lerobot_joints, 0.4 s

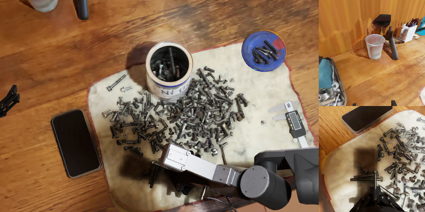R joints 61 54 -110 -124 63 21 -20, 280 -7 12, 31 59 -74, 89 -46 0, 4. L joints 8 19 -21 -116 1 54 -42, 466 331 127, 79 -21 -58, -25 -97 1, 70. Camera 115 37 1056, 29 -3 -96, -12 -99 0
{"right_j1.pos": 60.5, "right_j2.pos": 54.3, "right_j3.pos": -110.4, "right_j4.pos": -123.8, "right_j5.pos": 62.8, "right_j6.pos": 21.0, "right_j7.pos": -19.9, "right_grip.pos": 6, "left_j1.pos": 7.7, "left_j2.pos": 18.9, "left_j3.pos": -21.4, "left_j4.pos": -116.3, "left_j5.pos": 1.3, "left_j6.pos": 53.7, "left_j7.pos": -41.8, "left_grip.pos": 100}

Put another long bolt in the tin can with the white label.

{"right_j1.pos": 75.1, "right_j2.pos": 53.3, "right_j3.pos": -104.0, "right_j4.pos": -126.2, "right_j5.pos": 72.7, "right_j6.pos": 40.0, "right_j7.pos": -7.0, "right_grip.pos": 0, "left_j1.pos": 7.7, "left_j2.pos": 18.9, "left_j3.pos": -21.4, "left_j4.pos": -116.3, "left_j5.pos": 1.3, "left_j6.pos": 53.7, "left_j7.pos": -41.8, "left_grip.pos": 100}
